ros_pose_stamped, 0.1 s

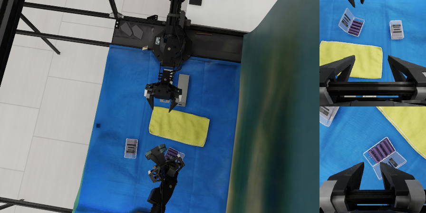R 49 -126 131, -11 29 -95, 79 61 10, 30. L -1 99 223, -1 -73 -68, -100 0 2, 65. Camera 25 -94 1302, -3 18 -98, 99 16 0
right_pose: {position: {x: 0.0490, y: -0.1258, z: 0.1311}, orientation: {x: -0.427, y: -0.890, z: -0.109, w: 0.113}}
right_gripper: {position: 0.0298}
left_pose: {position: {x: -0.0014, y: 0.0994, z: 0.2230}, orientation: {x: 0.652, y: -0.646, z: 0.276, w: 0.286}}
left_gripper: {position: 0.0652}

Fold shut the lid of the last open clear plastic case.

right_pose: {position: {x: 0.0732, y: -0.1175, z: 0.1196}, orientation: {x: -0.316, y: -0.942, z: -0.075, w: 0.085}}
right_gripper: {position: 0.0297}
left_pose: {position: {x: -0.0015, y: 0.0993, z: 0.2231}, orientation: {x: 0.651, y: -0.646, z: 0.277, w: 0.286}}
left_gripper: {position: 0.0668}
